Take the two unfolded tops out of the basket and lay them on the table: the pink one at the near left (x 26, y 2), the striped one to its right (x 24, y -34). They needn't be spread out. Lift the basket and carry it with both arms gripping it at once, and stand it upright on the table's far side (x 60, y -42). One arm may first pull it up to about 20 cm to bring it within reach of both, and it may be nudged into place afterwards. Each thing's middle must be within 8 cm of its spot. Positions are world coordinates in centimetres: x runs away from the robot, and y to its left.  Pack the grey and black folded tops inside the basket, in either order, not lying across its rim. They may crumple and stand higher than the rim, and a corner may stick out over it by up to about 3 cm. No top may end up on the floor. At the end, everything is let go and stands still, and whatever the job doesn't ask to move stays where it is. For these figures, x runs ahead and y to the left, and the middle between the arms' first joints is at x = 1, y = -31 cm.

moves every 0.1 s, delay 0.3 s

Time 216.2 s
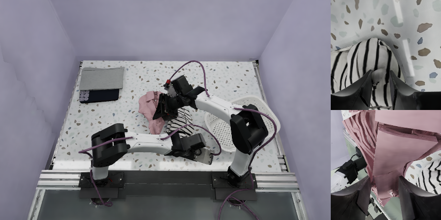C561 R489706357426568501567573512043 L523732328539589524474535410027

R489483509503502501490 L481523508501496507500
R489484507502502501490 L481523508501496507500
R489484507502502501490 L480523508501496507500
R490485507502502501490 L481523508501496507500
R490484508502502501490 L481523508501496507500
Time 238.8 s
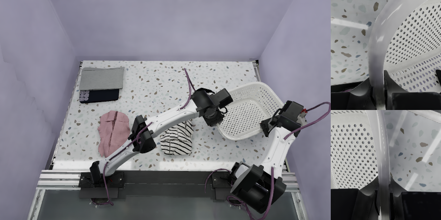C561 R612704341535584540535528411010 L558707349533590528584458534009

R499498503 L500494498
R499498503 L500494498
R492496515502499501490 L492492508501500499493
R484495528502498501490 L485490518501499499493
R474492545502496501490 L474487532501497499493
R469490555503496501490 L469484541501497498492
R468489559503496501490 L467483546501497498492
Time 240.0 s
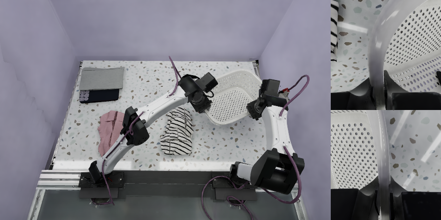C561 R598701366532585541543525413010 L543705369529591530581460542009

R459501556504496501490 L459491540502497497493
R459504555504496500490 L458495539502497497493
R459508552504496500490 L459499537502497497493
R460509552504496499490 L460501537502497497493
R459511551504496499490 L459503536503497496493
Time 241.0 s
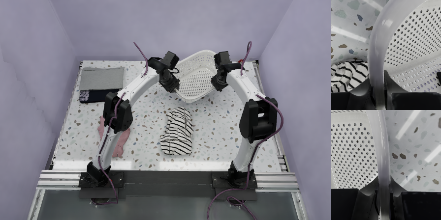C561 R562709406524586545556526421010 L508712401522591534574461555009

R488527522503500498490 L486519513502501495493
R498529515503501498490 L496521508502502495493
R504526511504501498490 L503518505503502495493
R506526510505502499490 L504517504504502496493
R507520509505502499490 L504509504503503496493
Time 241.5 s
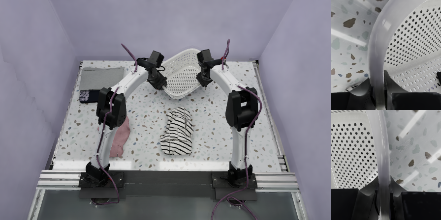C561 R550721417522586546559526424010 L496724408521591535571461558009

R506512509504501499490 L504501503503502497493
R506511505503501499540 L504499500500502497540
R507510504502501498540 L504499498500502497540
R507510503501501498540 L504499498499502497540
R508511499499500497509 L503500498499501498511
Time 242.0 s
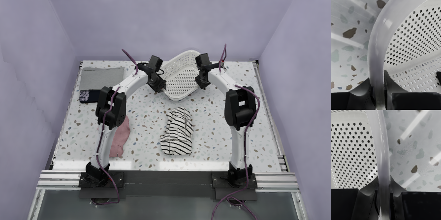C561 R550724418522585548559528424014 L496727410522590538571458556013

R509513496498500497505 L502499497499500498507
R509512496498500497500 L502499498
R510513495497500497500 L502500498
R510513495497500497500 L502499497
R510514494497500496500 L501500497
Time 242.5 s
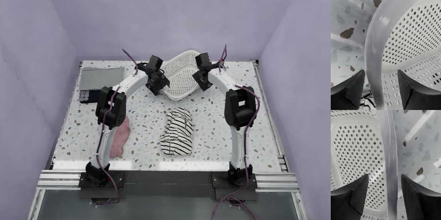C561 R549723420521583551558532425055 L497727410524589539572457554055

R510514494497500496500 L501500497
R510514494497500496500 L501500497
R510514494497500496500 L501499497
R510514494497500496500 L501499497
R510512495497500497500 L501499497
R508508497498500497500 L501499497
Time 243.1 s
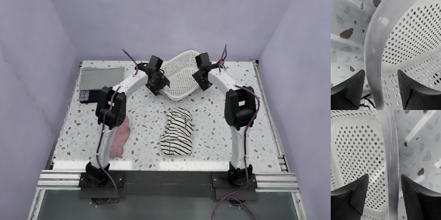C561 R549723420521583551557532425055 L497727410524589539572457554055

R506504499 L501499497
R504503499 L501498498
R505503499 L501497499
R505503499 L501497500
R505503499 L501497500
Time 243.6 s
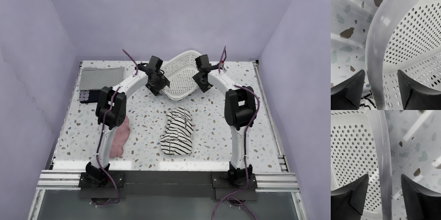C561 R550725419522584550558530424055 L497728409524589538572458555055

R504503499 L501497500
R503503499 L501497500
R503503499 L500497500
R503503499 L501497500
R502502499 L500497500
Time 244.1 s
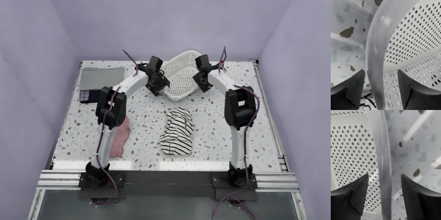C561 R550726419522584550558530424055 L497728409524589538572458555055

R502501500 L500497500
L500497500
L500497500
L500497500
L500497500
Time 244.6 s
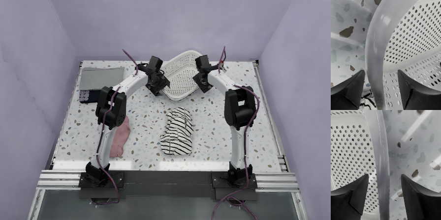C561 R551726419523584549559528424055 L497728409525589537572457555055

L500497500
L500497500
L499497500
L499497500
L499498500
L499497500
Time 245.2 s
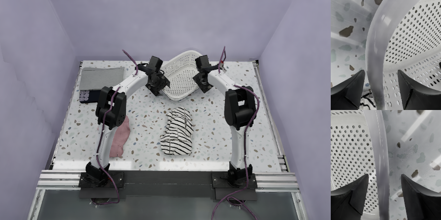C561 R551726419523584549559528424055 L498728409525589537571457555055

L499498500
R496488493 L496485495
R493476485 L492473490
R490455470499499500500 L484451482500501500500
R489433457499499500500 L476434475501502501500
R502420444495494497500 L458435479504512504500
R519420437491490495500 L443445484507521508500
R544438434484485491500 L430471496510529513500
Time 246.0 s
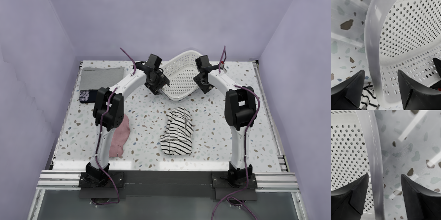C561 R551723414524585546560525424055 L496716406526588539571455554055

R559457433479481488500 L427492503511534516500
R556471441478481490500 L434504506513539517500
R544478448480481492500 L440507505513543516500
R520484461486485497500 L443504505515544515500
R504488473491489500500 L444499508516545514500
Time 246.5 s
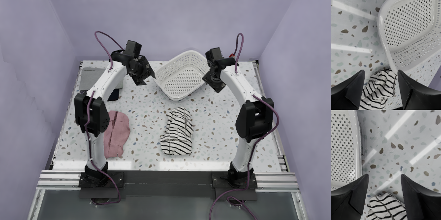C561 R566700396528588538570508429055 L473699407529584545586456527055

R494489483496492502500 L444498509518545514495
R493489487498495503500 L445496511518545514495
R492488490500496504500 L446497514519546513495
R492488490500497504500 L447501515518546513500
R492488491500498504500 L447511514516545513500
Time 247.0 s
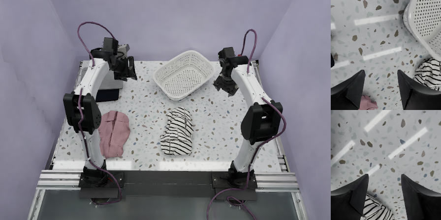C561 R573699389530591530578495437055 L450700410536582545593471478052

R492488491501498504500 L447520510514545513500
R492488492501498504500 L447525508513545512500
R492488492501498504500 L448526507514545512500
R492488492501498504500 L450531505515545511500
R492488492501498504500 L454537502514546511500
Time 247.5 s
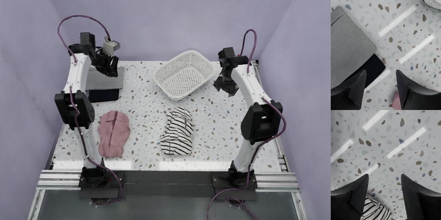C561 R573699389530591529578495438055 L427698417543578544574496433051

R492488492501498504500 L457542501514545510500
R492488492501499504500 L459544501514545509500
R493488493501499504500 L468541498512539507500
R494491495501499503500 L475535496510534504500
R495494497 L489524494505523501500
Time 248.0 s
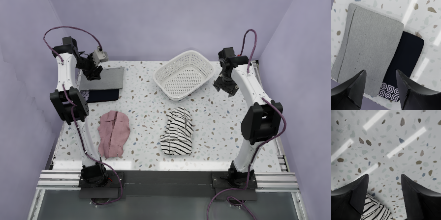C561 R572699388528591529578495438055 L406708421549579537534522409051

R495496498 L499514496502515498500
R496496498 L506511494499509496500
R496496499 L506510494498505495500
R496496499 L506513493496503494500
R496496498 L505514493496502494500
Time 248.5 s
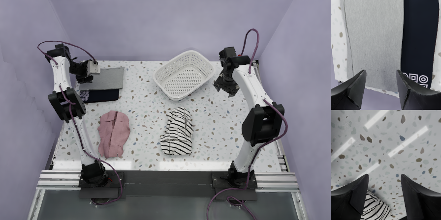C561 R572697387527592530579497438055 L398713423551580533506534406051

R496495499 L506514493495502494500
R496496499 L506514493495502494500
R496496499 L506513493495502494500
R496495499 L505513493495501494500
R496495499 L505513494496501494500
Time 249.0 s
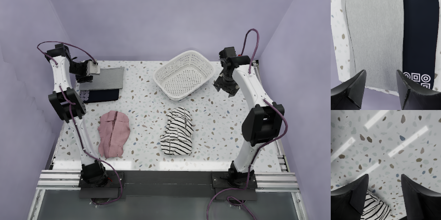C561 R572697387527592530579497438055 L398713422551580532505535406051

R496495499 L505513494496501494500
R496496499 L505513494496501494500
R496495499 L504512495496501494500
R496495499 L504511495496501494500
R497495499 L504511495496501494500
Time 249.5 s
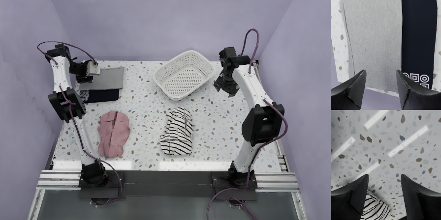C561 R572697387527592529579497438055 L398714422552580531505534406051

R497495500 L505511495496501495500
R497495500 L505513495496501494500
R497495500 L505513495496501494500
R497495500 L504513495496501494500
R497495500 L505514495496501494500
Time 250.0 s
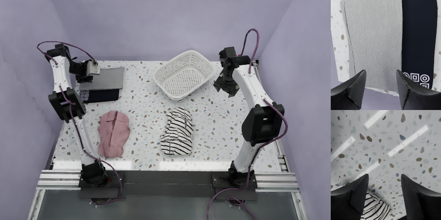C561 R572697387526592529579497439055 L398713422552580532505534406051

R497495500 L505514495496501494500
R497496500 L505513495496501494500
R498497500 L505514495496501494500
L505514495496501494500
L505514495496501494500
L505514495496501494500
L505514495496501494500
L504514494495501495500
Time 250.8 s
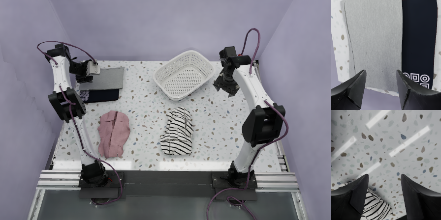C561 R571696387526592531579498439055 L398713422552580532505534406051

L503514494495501496500
L501511494496500497500
L500503497
L499499498
L498497499
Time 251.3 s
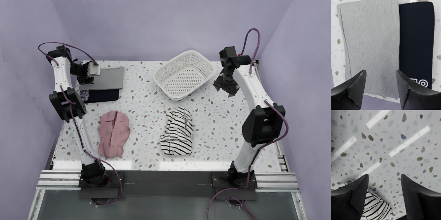C561 R571696387526592531579498439055 L400717421555578528505531405051

L498496499
L503508499
L508520499
L511531500
L509525507506498503500
L506515516510498505500
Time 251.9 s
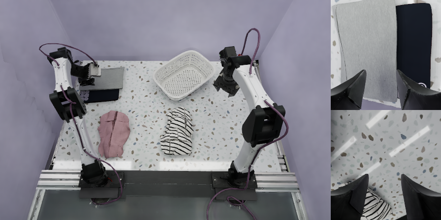C561 R571696387526592531579498439055 L401724419558578524505526404051

L503510519511499505500
L500510519510499505500
L499519515507499504500
L499517512505499504500
L498516510503500504500
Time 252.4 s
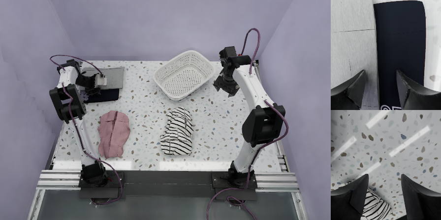C561 R571696387526592531579498439055 L404736417558577526507527404051

L497515507501500505460
L497514505500500505460
L498515503499500504462
L498515501498499504485
L498515500497499504490
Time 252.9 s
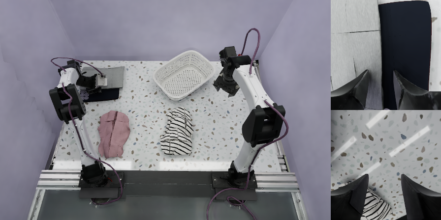C561 R571696387526592531579498439055 L405736420559575530507532405016

L498515500497499504490
L498516499497499504492
L498515499497499504492
L498515499497499504492
L498503499497497501492
